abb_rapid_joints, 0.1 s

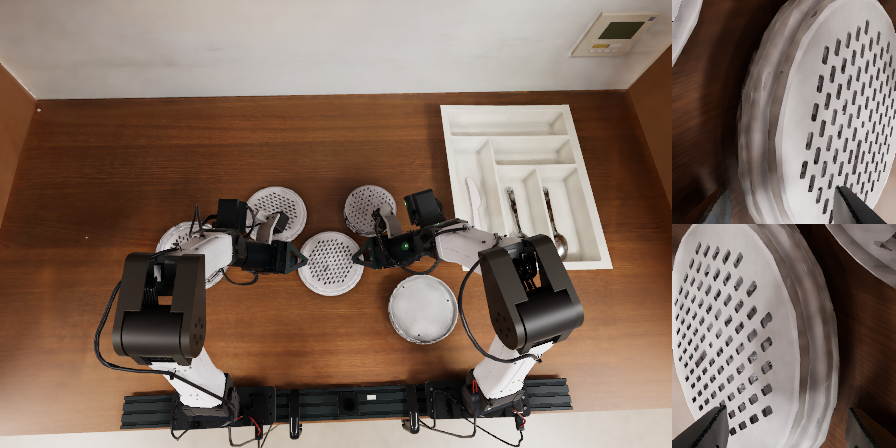R joints 15 110 50 -14 -45 8, 295 -42 31, 0 74 -67, 23 -65 -72, 47. L joints -4 107 48 -22 47 4, 293 108 29, 4 -74 -67, -19 -66 72, 41. Camera 35 45 931, 36 -3 -93, -3 -100 2
T_ROB_R: MoveAbsJ [15.4,109.6,50.1,-14.4,-45.3,8.1], vmax, fine, tool0;
T_ROB_R: g_MoveTo 47.2;
T_ROB_L: MoveAbsJ [-4.3,106.8,47.6,-22.0,46.6,3.5], vmax, fine, tool0;
T_ROB_L: g_MoveTo 41.4;

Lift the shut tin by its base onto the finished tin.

T_ROB_R: MoveAbsJ [16.9,109.4,49.9,-14.5,-44.4,8.4], vmax, fine, tool0;
T_ROB_R: g_MoveTo 45.9;
T_ROB_L: MoveAbsJ [-6.3,106.8,47.4,-21.6,45.4,3.1], vmax, fine, tool0;
T_ROB_L: g_MoveTo 42.1;
